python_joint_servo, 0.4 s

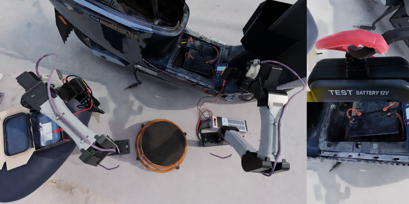R joints -11 54 68 -60 -18 22, 254 -304 255, 71 18 -68, -22 -86 -47, 94. L joints 42 75 90 -87 30 10, 233 413 255, 53 -19 -83, 35 -84 42, 75. Camera -84 137 953, 32 -8 -94, -9 -99 6
right.servo_j([-0.185, 0.941, 1.192, -1.046, -0.317, 0.381])
right.gripper.move(0.094)
left.servo_j([0.736, 1.317, 1.571, -1.521, 0.521, 0.173])
left.gripper.move(0.075)

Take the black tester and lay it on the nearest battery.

right.servo_j([-0.002, 0.720, 0.927, -0.687, -0.225, 0.868])
left.servo_j([0.220, 1.030, 1.312, -1.087, 0.452, -0.781])
left.gripper.move(0.057)
